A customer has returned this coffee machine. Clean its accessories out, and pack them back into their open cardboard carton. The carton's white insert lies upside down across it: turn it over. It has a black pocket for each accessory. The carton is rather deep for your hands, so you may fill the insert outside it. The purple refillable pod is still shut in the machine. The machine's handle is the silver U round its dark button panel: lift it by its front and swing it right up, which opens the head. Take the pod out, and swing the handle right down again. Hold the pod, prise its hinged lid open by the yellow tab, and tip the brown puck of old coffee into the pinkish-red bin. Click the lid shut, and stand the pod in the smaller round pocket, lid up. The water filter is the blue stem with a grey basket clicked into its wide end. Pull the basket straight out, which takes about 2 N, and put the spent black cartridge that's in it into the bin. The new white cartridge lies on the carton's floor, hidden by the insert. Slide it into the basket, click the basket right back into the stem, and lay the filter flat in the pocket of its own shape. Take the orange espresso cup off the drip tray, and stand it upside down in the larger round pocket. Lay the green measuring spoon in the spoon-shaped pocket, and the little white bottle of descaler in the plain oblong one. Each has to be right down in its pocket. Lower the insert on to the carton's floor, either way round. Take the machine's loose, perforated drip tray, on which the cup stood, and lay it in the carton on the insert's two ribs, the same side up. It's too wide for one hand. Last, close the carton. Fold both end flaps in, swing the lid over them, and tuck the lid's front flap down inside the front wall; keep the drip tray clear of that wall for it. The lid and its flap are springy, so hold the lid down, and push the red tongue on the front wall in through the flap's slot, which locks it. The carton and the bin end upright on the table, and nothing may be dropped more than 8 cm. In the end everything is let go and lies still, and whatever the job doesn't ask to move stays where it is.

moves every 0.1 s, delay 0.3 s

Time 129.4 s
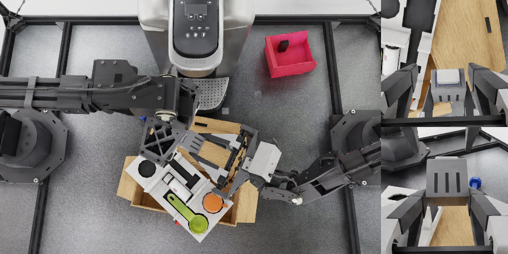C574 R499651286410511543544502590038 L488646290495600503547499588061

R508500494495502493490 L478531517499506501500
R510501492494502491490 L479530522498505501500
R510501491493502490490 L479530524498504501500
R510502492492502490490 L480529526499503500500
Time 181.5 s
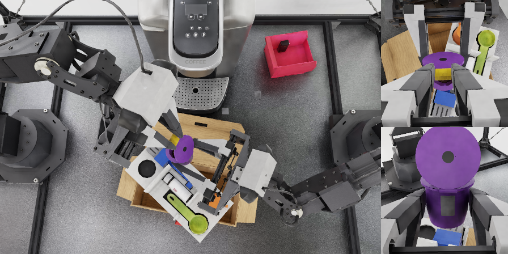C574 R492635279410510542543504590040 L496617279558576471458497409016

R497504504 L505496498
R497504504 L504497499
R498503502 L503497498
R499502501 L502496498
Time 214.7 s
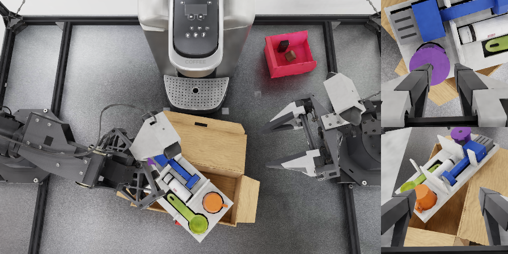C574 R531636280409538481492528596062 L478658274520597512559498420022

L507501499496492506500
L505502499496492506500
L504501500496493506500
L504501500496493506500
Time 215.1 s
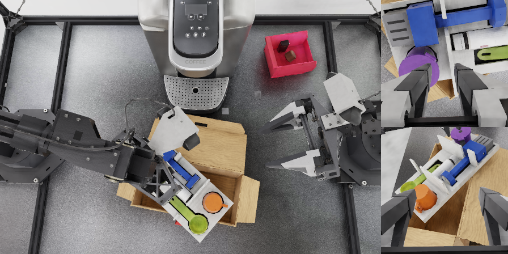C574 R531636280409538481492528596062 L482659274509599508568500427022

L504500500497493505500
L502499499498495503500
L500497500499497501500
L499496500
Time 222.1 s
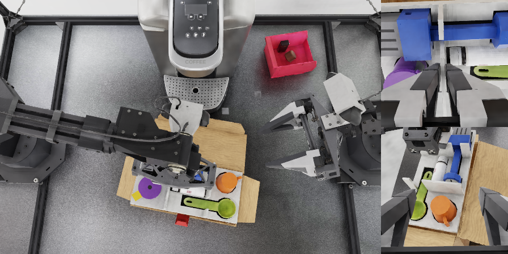C574 R531636280409538481492528596062 L488661269485599493598513484004

L498506502
L499504502
L500502503
L500501504
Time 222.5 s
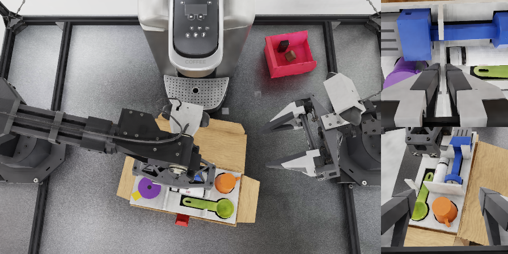C574 R531636280409538481492528596062 L487663269484598494597515483004

L500501504
L500501503
L500503502
L500506501501499500496
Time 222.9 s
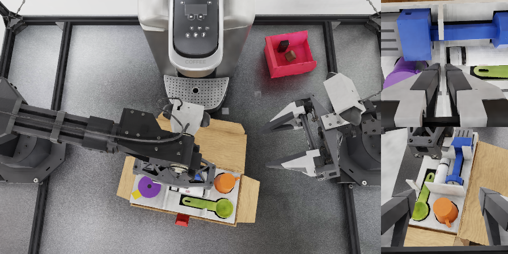C574 R531636280409538481492528596062 L487664269483598493597515482004

L500508500502499500496
L500509500503500499496
L499509499504500500496
L499509498504500500496
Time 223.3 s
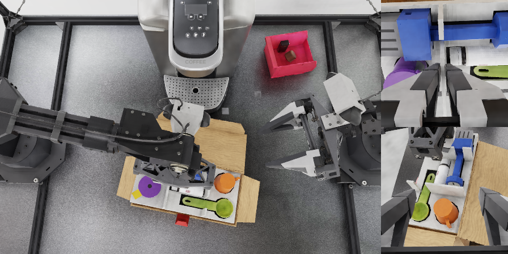C574 R531636280409538481492528596062 L488665270484598494597515482004

L499506497
L499503499
L502501499
L505501499
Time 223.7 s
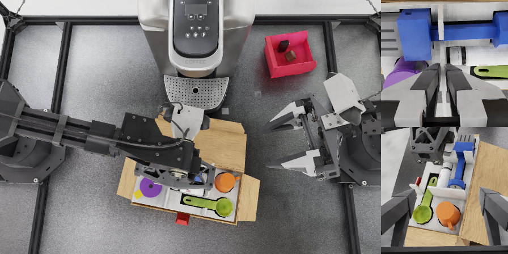C574 R531636280409538481492528596062 L488667269484599497597515482004

L505504498501500499496
L505506498501500497496
L503508498501500495496
L499512498502500495496
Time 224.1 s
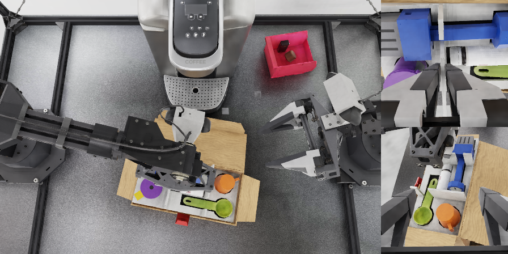C574 R531636280409538481492528596062 L488669269483599497597516482004

L497512498502500495496
L496509498502500494496
L497506498501500493496
L497503498500500493496
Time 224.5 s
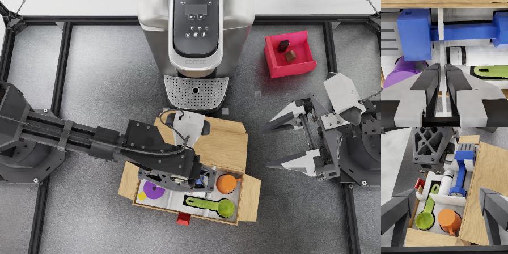C574 R531636280409538481492528596062 L488675269487599499598512483004

L497501497500500494496
L498498497500500496496
L498498498501500496496
L497499497501500495496
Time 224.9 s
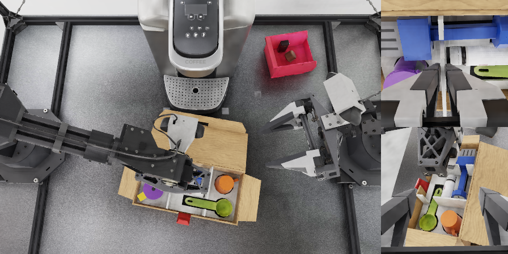C574 R531636280409538481492528596062 L487679269493600499598507483004

L497500497501500494496
L498499497500500495496
L498497497500501497496
L499495497
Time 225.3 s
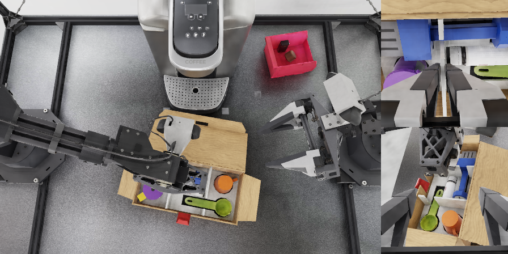C574 R531636280409538481492528596062 L487681269496600500599504483004

L499493497
L500493497
L500493497
L500495498
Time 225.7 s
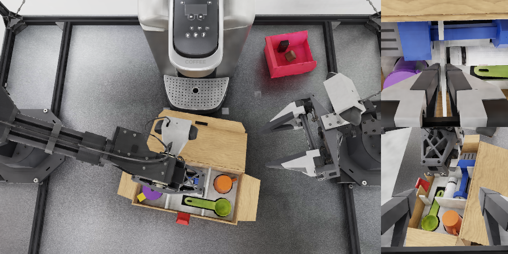C574 R531636280409538481492528596062 L486682269497600500599503483004

L499497498
L500498499
hold
hold
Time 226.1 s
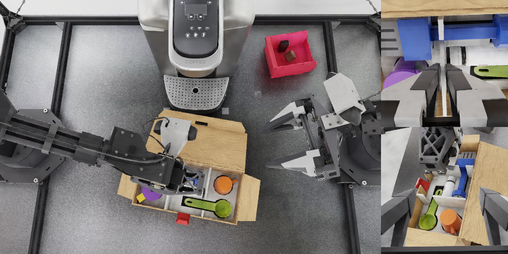C574 R531636280409538481492528596062 L486680269499600500598502483004

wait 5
L501506499
L500514500
L500520500
L499525500
L498526499
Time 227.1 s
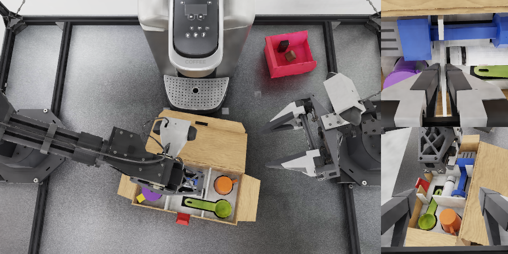C574 R531636280409538481492528596062 L487681268500600500598500483004

L498526499
L497521496
L497516493
L497513494
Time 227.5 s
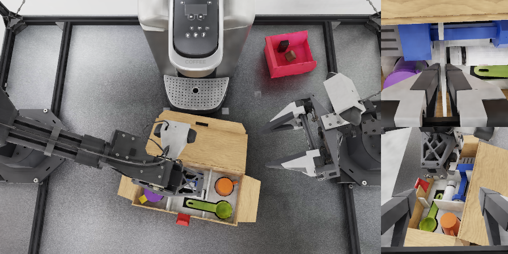C574 R531636280409538481492528596062 L487686268501600500598499482004

L497512494
L498512493
L499511493
L499513496
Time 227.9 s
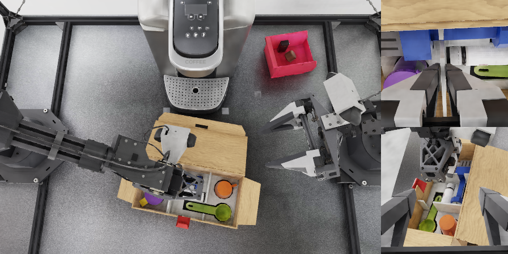C574 R531636280409538481492528596062 L487688266501600500598499483004

L500515499
L500513500
L499511501
L498510501
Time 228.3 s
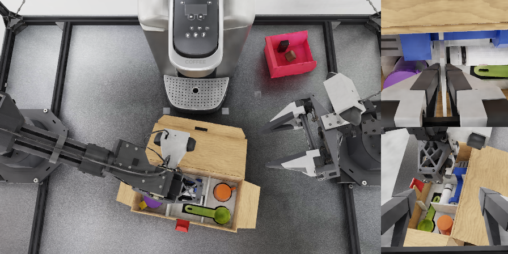C574 R531636280409538481492528596062 L487689264501600500598499483004

L498509501
L498510501
L498510501
L498507501
L499504501
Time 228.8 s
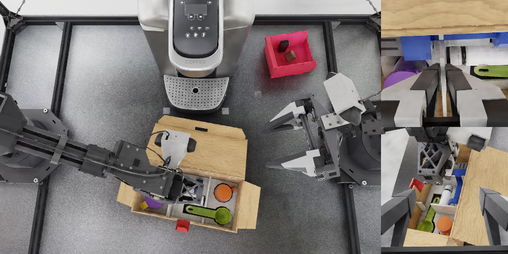C574 R531636280409538481492528596062 L487690264500600500598500483004

L499502501
L499502502
hold
hold
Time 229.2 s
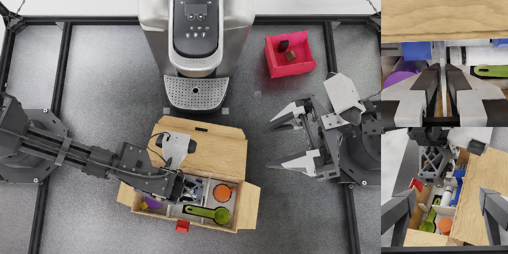C574 R531636280409538481492528596062 L486692264499600500598501483004

hold
R500503503504499499500 L500500501500500500516
R499507505508498498500 L500500501500500500516
R498512510513498498500 L500500501500500500512
R497514514517497497500
R497518516520496496500
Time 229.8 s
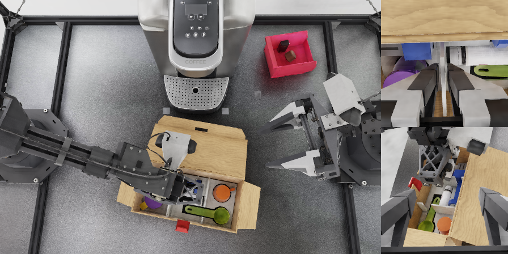C574 R532637280410539482491524597062 L486692264499600500598501483018

R497519518521496495500
R497519518521495495500 L501489500
R497519518521494495500 L502478500
R497518517519495495500 L504465499
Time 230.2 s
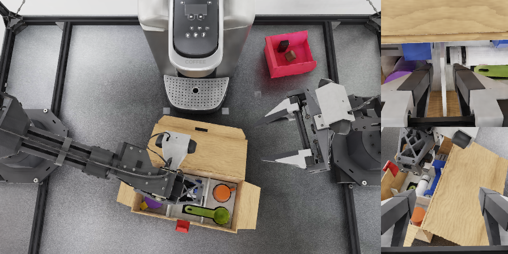C574 R530643285412546488487502599062 L486692264499600500598501483019

R497515516517495495500 L506453499
R498511512513496496500 L506457499499500497500
R498511513514495495500 L505462500499500497500
R496513514517494494500 L505466500499499497500
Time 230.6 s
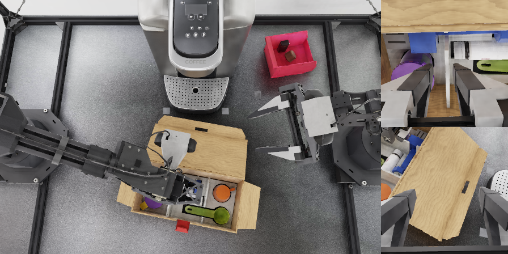C574 R530650291416555494478478595062 L485685264496600501598504482019

R495514517519493494500 L505474500499522498500
R495514518519491493500 L506482500499545498500
R496514519518491493500 L505489500499557498500
R496514519517492493500 L505490500499559498500
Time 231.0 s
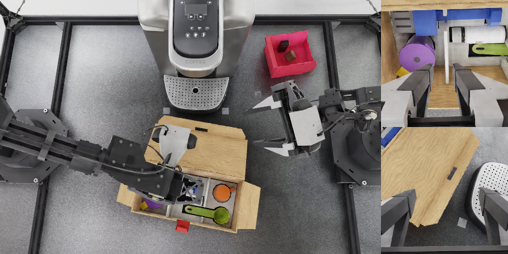C574 R529657296421562499469461587062 L485676264496600501596504473019

R495515518517491492500 L505490500500560498500
R495515517517490492500 L505490499499560497500
R495515517517490492500 L505491499499560497500
R495514518517489492500 L505490498499560497500
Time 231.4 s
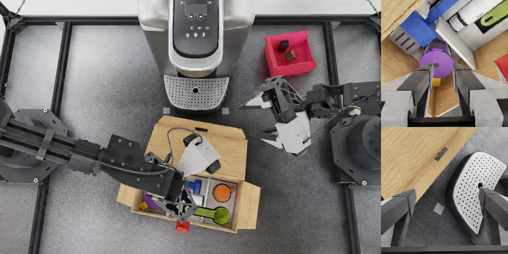C574 R528664302428569505454447571062 L485676265496600502549504413019

R495514518516488491500 L504491499499560498500
R496515518515489491500 L504491499500560498500
R496515518515489491500 L504491499500560498500
R495514518515488491500 L504491498499560498500
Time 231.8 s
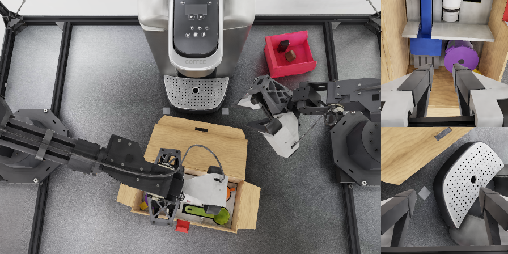C574 R527671308435576510437440550062 L486676265497600502472501404019

R495514518514487490500 L503491498499560498500
R495514518514487491500 L503491498499560498500
R495515518514487491500 L502487505499538495524
R494514517514487491500 L500485512499517492524
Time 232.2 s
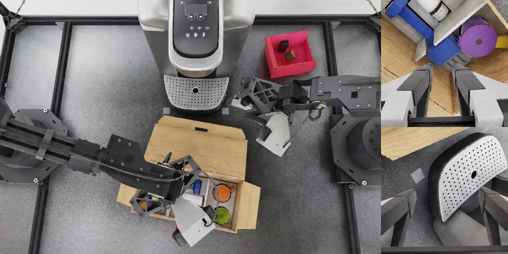C574 R527677314443581514423442527062 L486676265498600503411499454019

R494513516512486491500 L499481524499508488532
R494513516512486491500 L497480535500507486520
R496508512508491494500 L498483529500504488510
R496507509507492494500 L497488530501504489500
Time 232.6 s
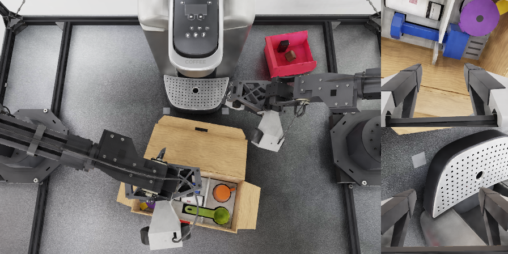C574 R525684319451585518414450504062 L486673269505600502401505489051

R494506509507491494500 L496493533502506489500
R494507510508490494500 L496494537503506489500
R494506510508491495500 L496498540504504489500
R494506509507491495500 L496502540505504490500
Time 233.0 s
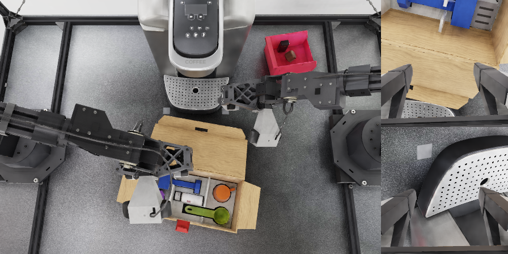C574 R524689323456588521410458487062 L485669280518598502402518498061

R493506508507490495500 L495503539505505491500
R494507507505493496500 L495505540506505492500
R495507506504495498500 L495507540507505493500
R495506506504496499500 L495509538507504493500
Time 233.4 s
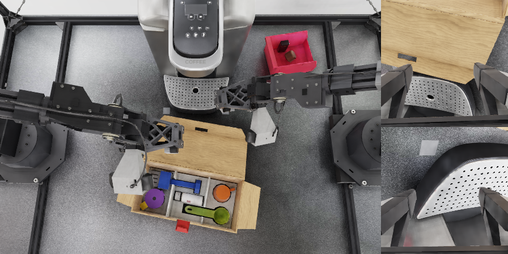C574 R522693326460589523410467472062 L483670294529595506405529507061

R495507505503497500500 L496511537507504494500
R495508504 L496514537507505496500
R495507503 L496516536507505497500
R496502503 L497521534507505498500
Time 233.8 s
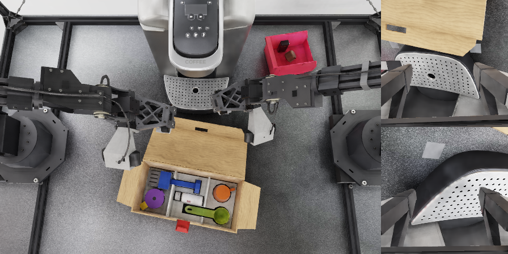C574 R521697327462589524411471465062 L481674308537592512408535517061

R499499502 L498527532507506500500
R501499502 L498530530507507501500
R502498502 L504530525507508502500
R502499501 L508528520506508502500
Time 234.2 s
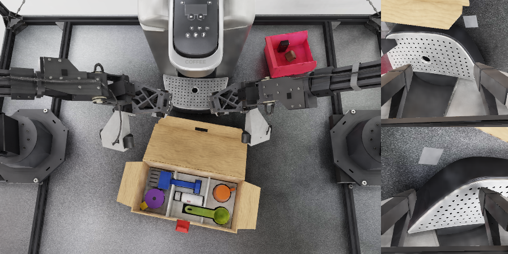C574 R519699327460589524411470464062 L479679320541589517411536528061

R502499501 L509525515504507502500
R502499501 L507515509502504500500
R502499501 L508511507501502499500
R502499501 L509511505
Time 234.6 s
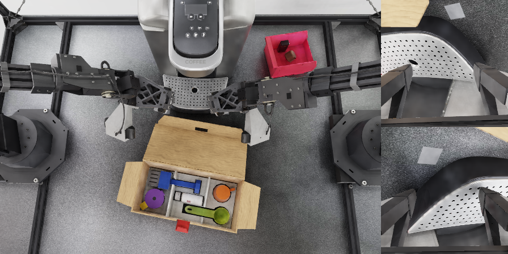C574 R519699328460588525411470465062 L480689327541589520414531541061

R501499500 L508512505501501500500
R501499500 L507509505
R501498500 L507508504
L508507504
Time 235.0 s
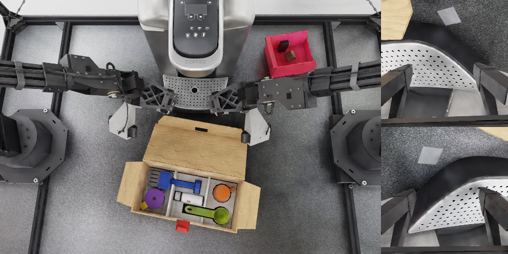C574 R519699328460588525411470465062 L482693328541589520415530544061

L507507503
L507507503
L507505503
L506503502
